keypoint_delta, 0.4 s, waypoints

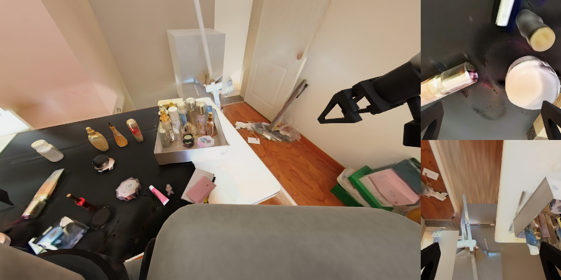R 315 195 282, -18 89 42, -92 0 -40, 89. L -569 393 93, -11 99 4, -27 1 -96, 88. Base. Camera 508, 0 71 70, 100 -1 0

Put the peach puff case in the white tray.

R500500500498502500499501499 L478509475498501497500501505 B500500500
